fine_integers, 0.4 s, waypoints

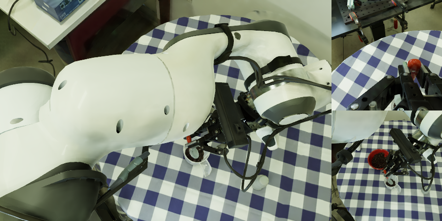R 502 -80 249, -68 30 -67, 43 90 -3, 17. Camera 346 -188 928, 21 29 -93, 80 -60 0
50161,-8048,24857,-5235,-22463,-1903,1737

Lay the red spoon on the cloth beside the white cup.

50889,-7501,24225,-5033,-22568,-2284,0
